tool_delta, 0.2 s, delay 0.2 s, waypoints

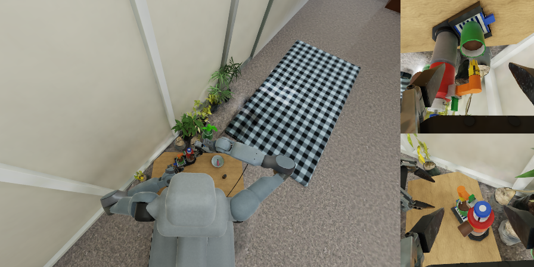R -45 1155 405, -69 71 14, 19 0 98, 79. L -161 1278 317, 4 86 50, -99 -1 10, 82. Camera 1557, 2 91 42, 100 -2 0

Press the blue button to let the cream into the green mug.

done
